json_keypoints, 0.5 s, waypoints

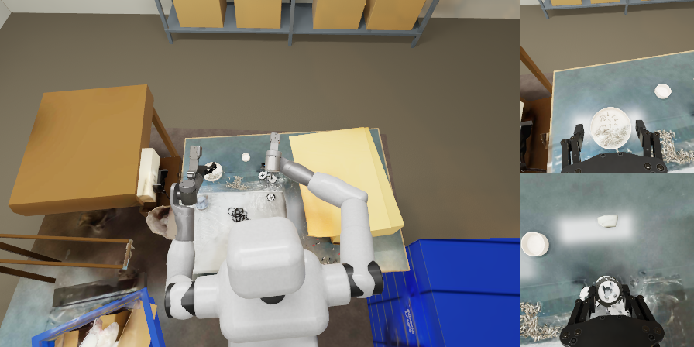R 570 -67 44, 39 0 -92, -17 -98 -7, 36. L 571 220 140, 80 -14 -59, -17 -99 1, 72. Camera -84 20 1268, 46 -3 -89, -10 -99 -2
{"right": {"points": [523.0, -66.5, 154.7, 574.8, -39.5, 46.1, 565.3, -94.7, 42.4]}, "left": {"points": [475.5, 237.3, 209.9, 563.4, 174.7, 140.0, 579.0, 265.8, 139.1]}}

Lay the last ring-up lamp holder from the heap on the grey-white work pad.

{"right": {"points": [447.9, -34.9, 161.3, 505.5, -5.6, 57.2, 505.4, -54.9, 55.0]}}
